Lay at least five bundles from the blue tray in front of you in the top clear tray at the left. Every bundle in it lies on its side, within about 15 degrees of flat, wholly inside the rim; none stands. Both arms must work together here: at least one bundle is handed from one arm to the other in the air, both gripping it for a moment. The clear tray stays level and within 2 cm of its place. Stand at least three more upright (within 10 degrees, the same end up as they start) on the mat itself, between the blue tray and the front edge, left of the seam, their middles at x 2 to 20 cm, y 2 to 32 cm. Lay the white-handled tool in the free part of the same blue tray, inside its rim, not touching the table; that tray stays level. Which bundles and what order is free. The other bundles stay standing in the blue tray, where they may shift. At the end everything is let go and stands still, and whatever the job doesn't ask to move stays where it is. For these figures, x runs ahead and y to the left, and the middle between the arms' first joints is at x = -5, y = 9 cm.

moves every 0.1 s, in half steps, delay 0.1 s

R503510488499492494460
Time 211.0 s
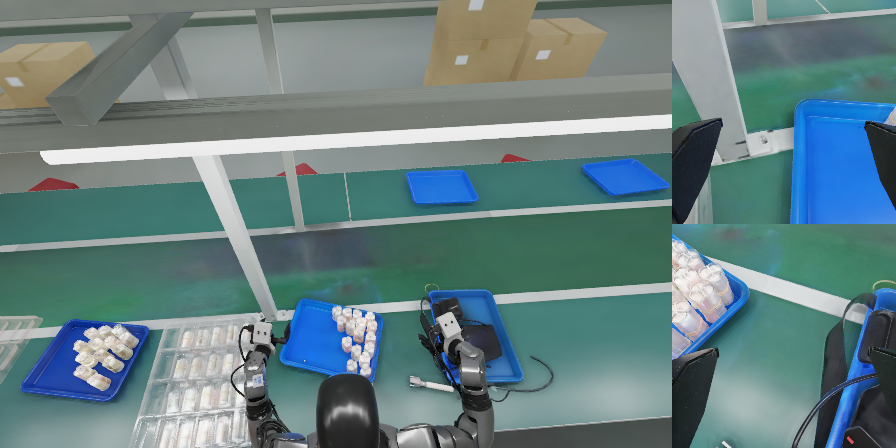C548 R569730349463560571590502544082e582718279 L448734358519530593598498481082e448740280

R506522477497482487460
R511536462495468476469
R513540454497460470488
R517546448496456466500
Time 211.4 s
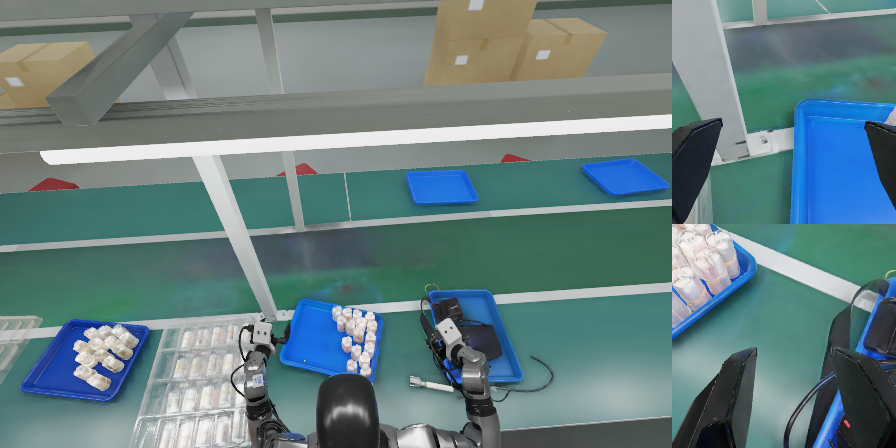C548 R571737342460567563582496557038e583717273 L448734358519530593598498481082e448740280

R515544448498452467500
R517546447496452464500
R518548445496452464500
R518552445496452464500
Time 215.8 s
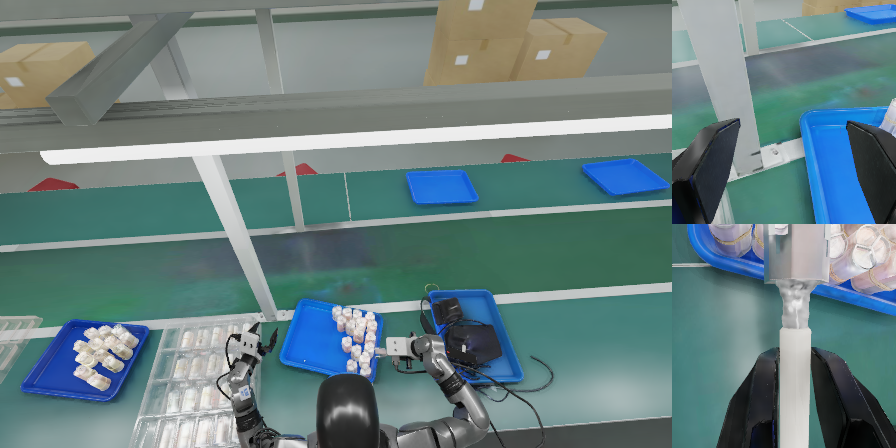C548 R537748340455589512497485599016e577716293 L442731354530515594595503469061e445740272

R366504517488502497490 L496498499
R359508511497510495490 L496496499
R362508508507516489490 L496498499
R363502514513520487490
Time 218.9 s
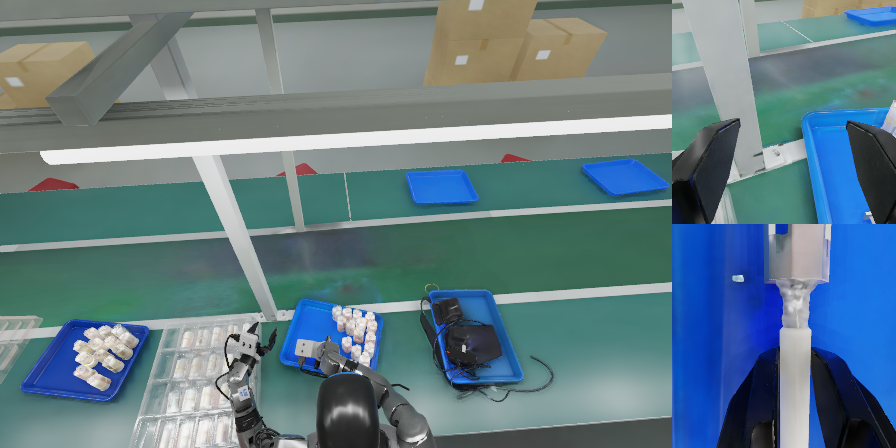C548 R478772345469591527514476596016e524724306 L441731354530514594595503470061e445740272

R500504498498502501517
R500502498498502501517
R500504498498502501513
R503504497
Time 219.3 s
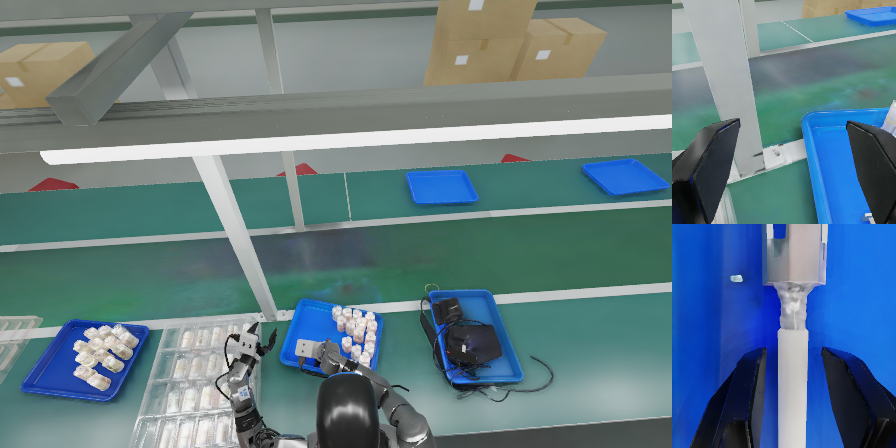C548 R478772345468591528515476596031e524724306 L441731354530514594595503470061e445740272

R503474497
R503444495
R515402497498506501523
R525380498495510505523
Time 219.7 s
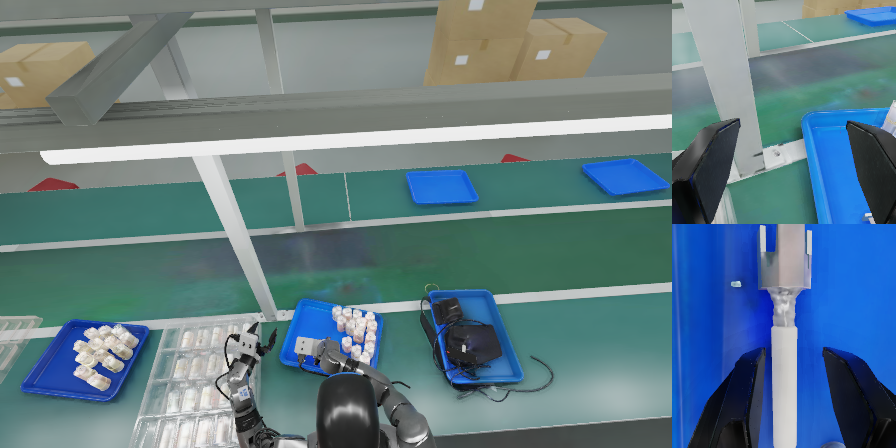C548 R478763345467590528516476596042e526722308 L441731354530514594595503470061e445740272

R558412506488528514512
R586458510480542522500
R601490516476550529500
R600498522478552530500
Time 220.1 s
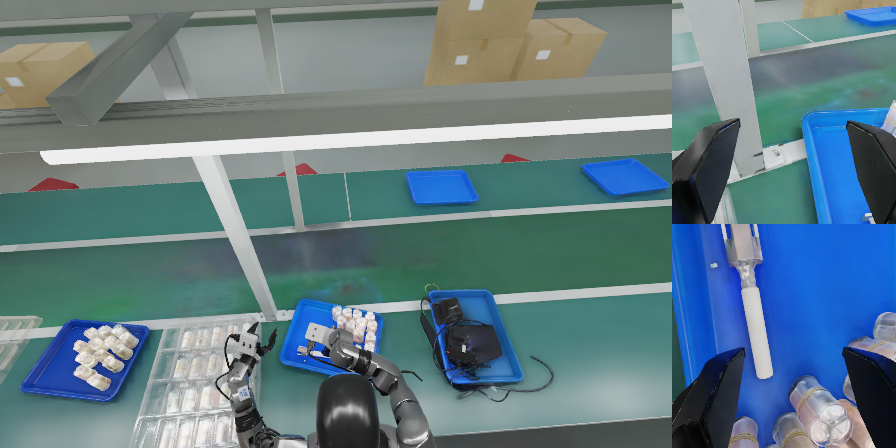C548 R492752347464589527537487592054e533721312 L441731354530514594595503470061e445740272

R581500524484544525500
R568496527491536518500
R541496518496522509500
R520498509499510504500
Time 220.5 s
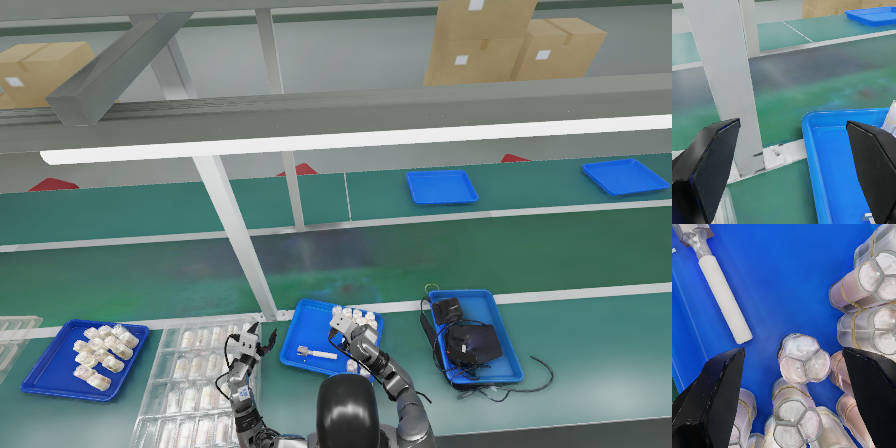C548 R503753351459587528557500582053e540725310 L441731354530514594595503470061e445740272

R509500504
R506502501
R506502501
R506502501
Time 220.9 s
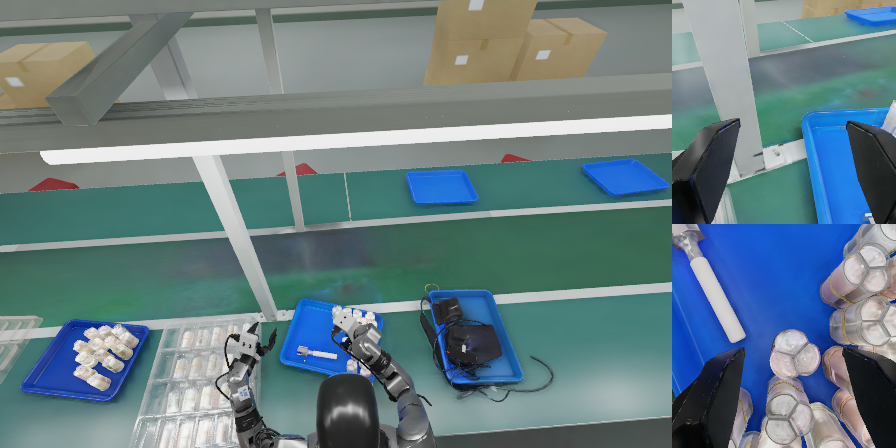C548 R504752351459587529558500581054e540726309 L441731354530514594595503470061e445740272

R504502501
R504502501
R504502501
hold
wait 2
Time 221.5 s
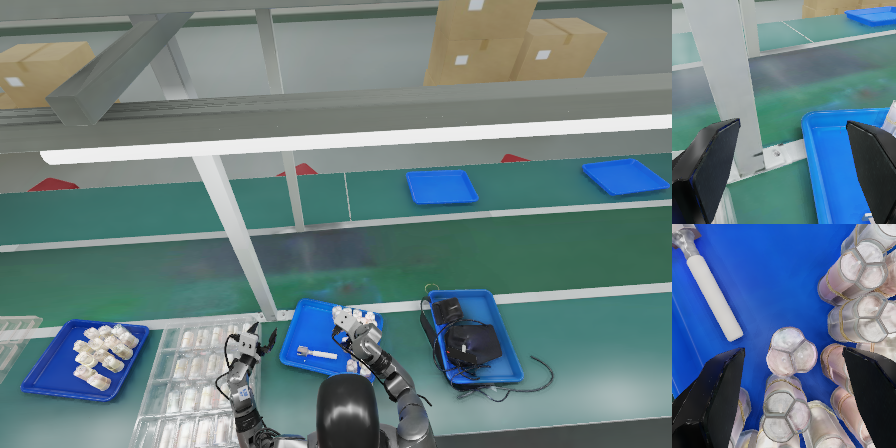C548 R504753351460587529558500581054e540726309 L441731354530514594595503470061e445740272

hold
R498506500500500502489
R496514501500500502489
R496528501500500500494
R496540501
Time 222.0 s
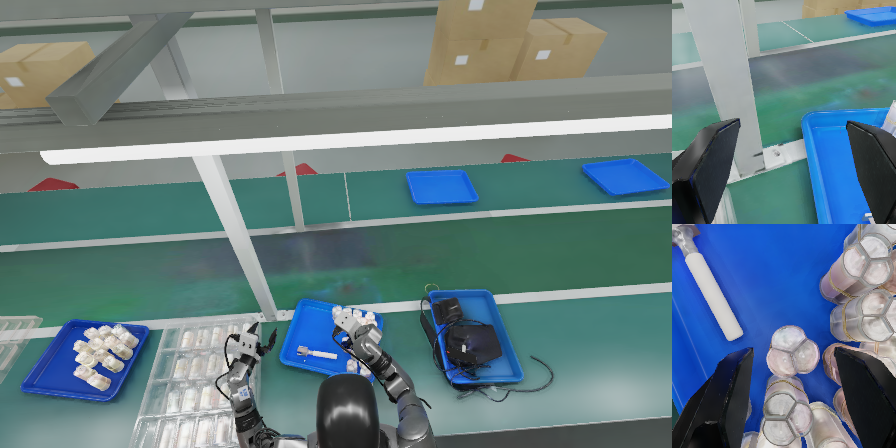C548 R504755351459587528558502581044e540727308 L441731354530514594595503470061e445740272

R498544501
R497540503
R497528503
R496520501
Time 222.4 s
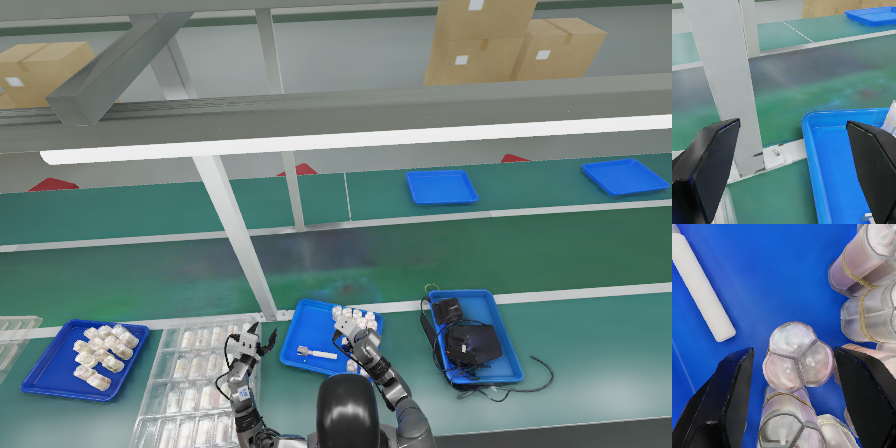C548 R505763351460587528559501581044e539731304 L441731354530514594595503470061e446740272

R494510501500498502477 L519502498502488500500
R494504499500498502477 L535504498504478501500
R492502498500498502486e487506493 L564506497507462504500
R493502496500498500486e487506493 L581508497508452508500
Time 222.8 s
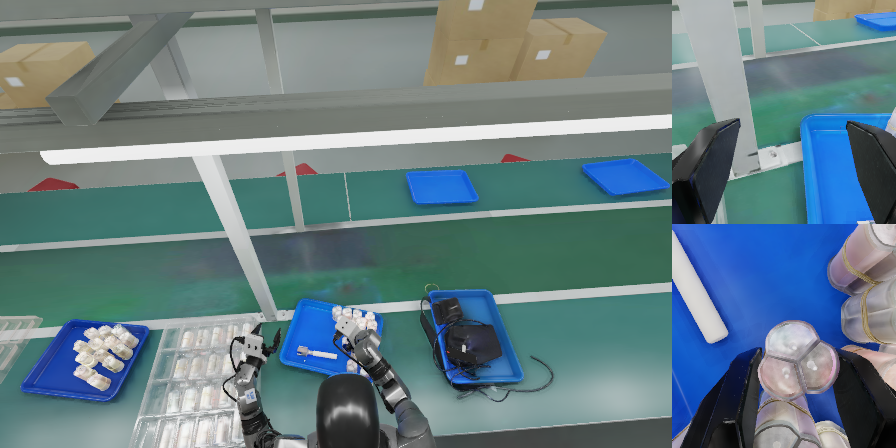C548 R504764352459587529559501581035e538731304 L446732353518512598598502482061e453743269

R498474500500500500486 L605506482516462510500
R499446498 L621504469524478512500
R484412496493494511490 L613498459530510511500
R469398491486488523490 L602488455535536510500
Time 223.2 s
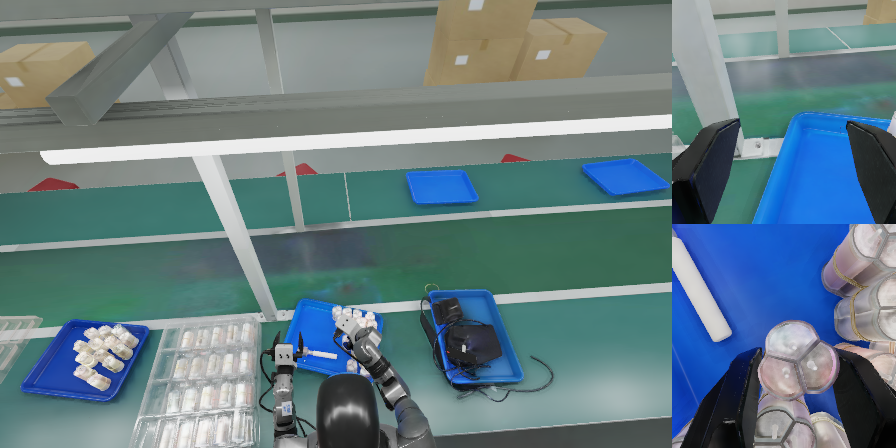C548 R504756352458587528559503581035e538728307 L464737348502504600600508498061e465747261

R459414482475482535490 L581490456531552509500
R452436476467478543490 L570494455527556507500
R453444480464478547490 L562496457524556504500
R454440485464478547490 L554498455522554501500
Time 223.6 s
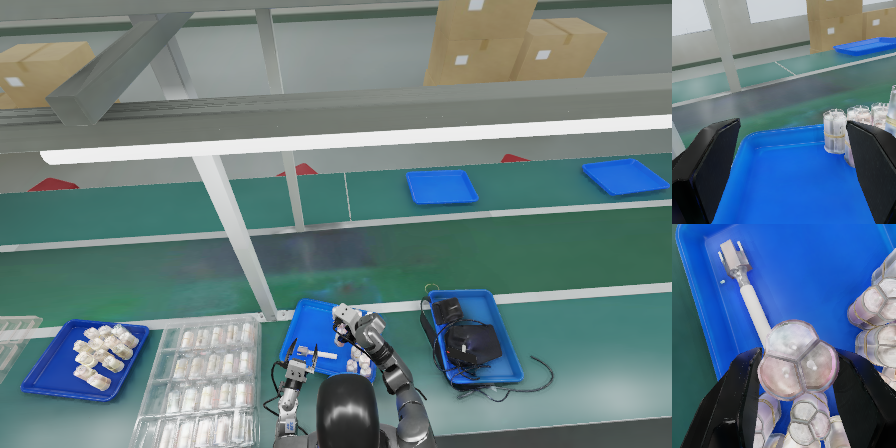C548 R498743350438578509547528584035e539720313 L476737341533490594593517469061e462745253

R456440485466478547490e501458523 L542498463516544500500
R457442483466480547490e499458520 L532500469513534499500
R461450482472482540490 L519500482506518499500
R466458488477484534490 L510500492502508499500
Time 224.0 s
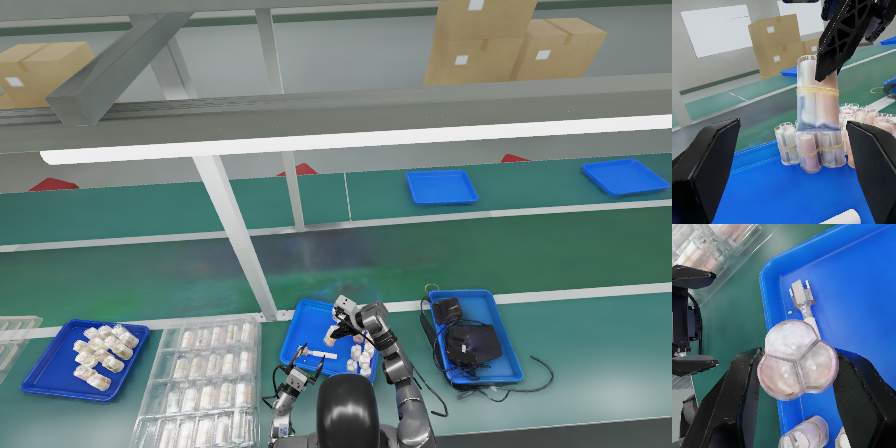C548 R491735348421560488529553580035e539714316 L481737336553483583584522451061e458744252

R480474491489490520490 L507500498
R487484493495494511490 L505500497
R491488494501496506490 L505498497
R491490494499496506490 L505498497
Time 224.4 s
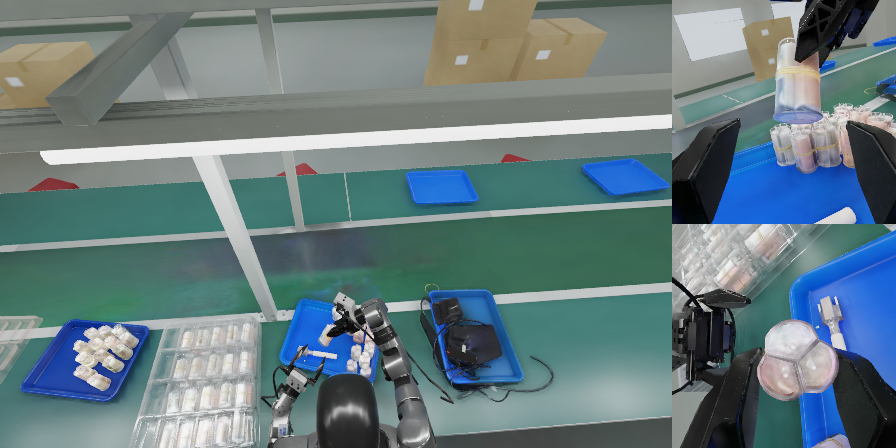C548 R490732347417554483523559577035e538712317 L481737335554483583584522450061e458744252

R491490496499496504490 L504498499
R491492496 L504498499
R495494497
R497494497
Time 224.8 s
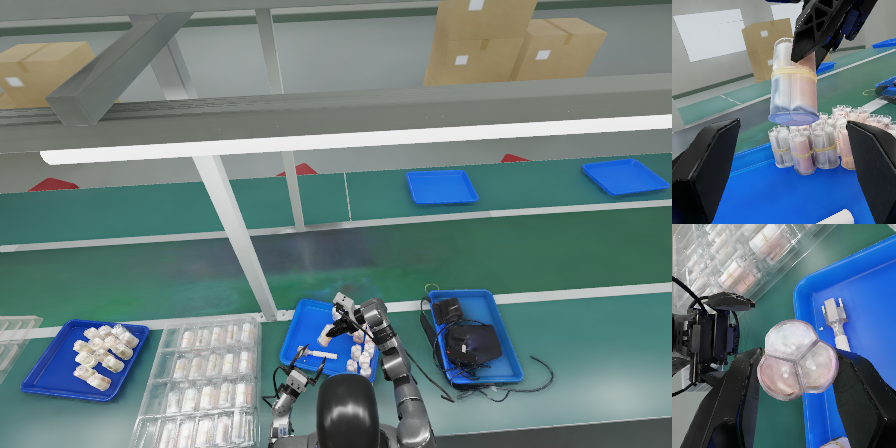C548 R489732347417553482521560577035e538712317 L482736335554483582584522450061e458744252

R498496500
hold
hold
hold
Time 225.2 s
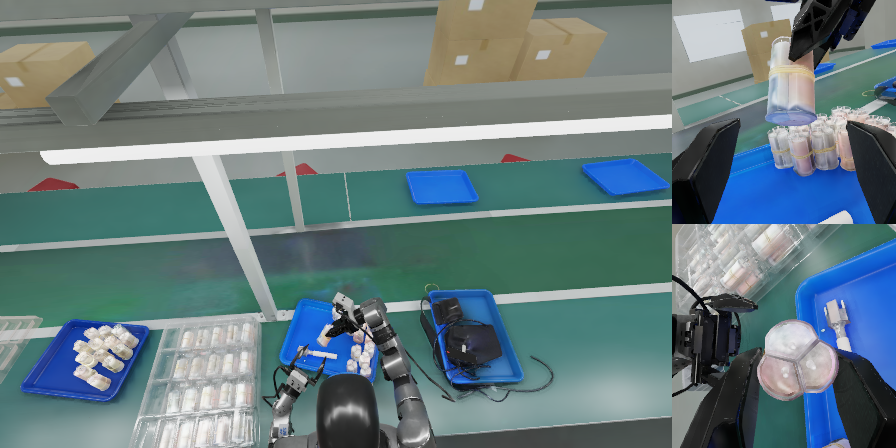C548 R489731347417552482521560578035e538712317 L482736335554483582584522450061e458744252

hold
L512498517
L523492534
L531492549500500500490
L533498551498500501490
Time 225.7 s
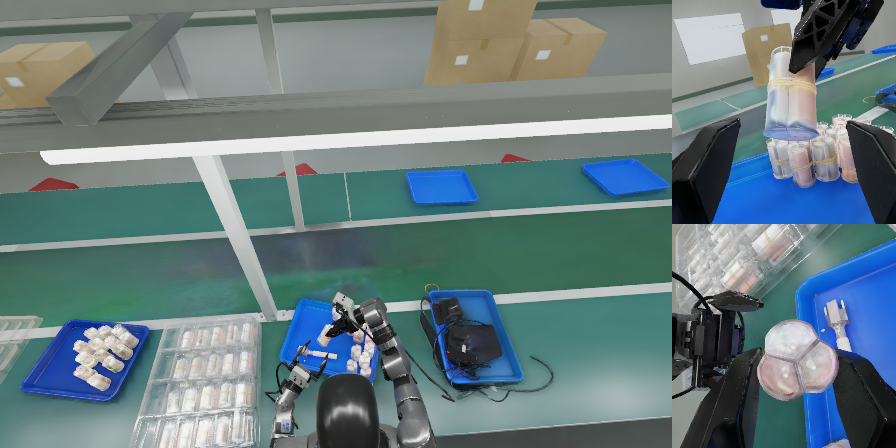C548 R489731347417552482521560578035e538712317 L485734340554481582584521450056e460746256

L530500546496500501494
Re514492503 L526500539
Re517492504 L515502524497498503470
L507504512499498504470
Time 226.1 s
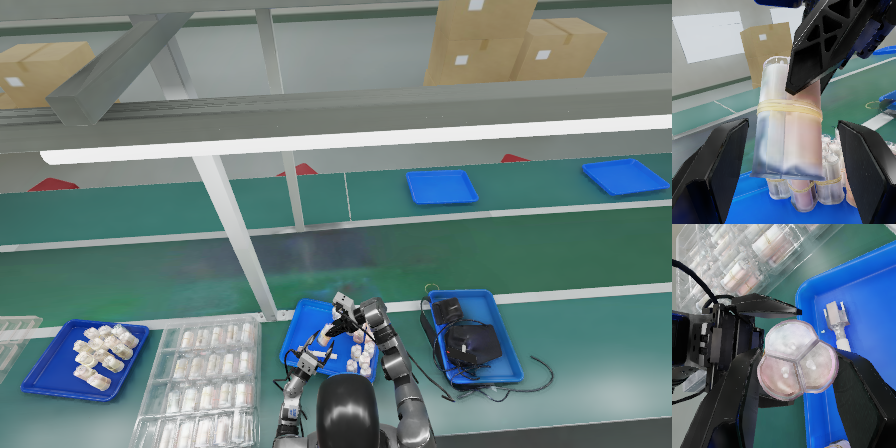C548 R489731347417552482521559578035e538711317 L489733347553482583584520450038e461747263

R499502498 L505504505500500502483
L505502503501500502484
L503500505501500502484
L503500503501500502484
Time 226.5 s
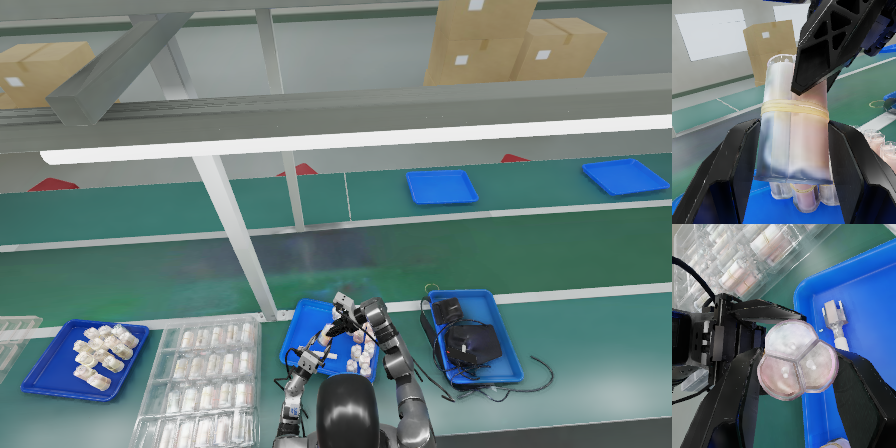C548 R489732347417553482521559578035e540710318 L489734347553482583585520451037e462747264

R499498498 L503500503
R499498496
R499498496500498502520
R499496496500498502520
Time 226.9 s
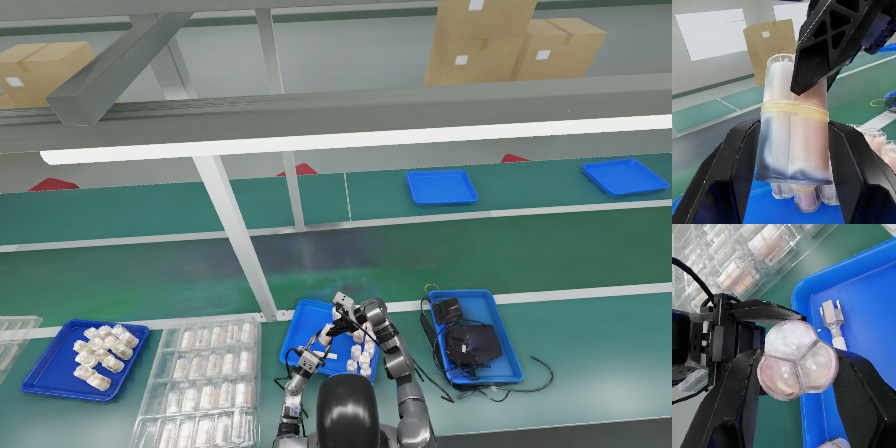C548 R489732347417553482521560577040e540710318 L489734347553483583584521451037e461747263

R524488504502498499514 L470498495492496500490
R552484515504502491500 L437500489485490501490
R560502508514500475500e549472504 L392498478476482498490
R553526501522498460500e545480501 L366498474470476497490
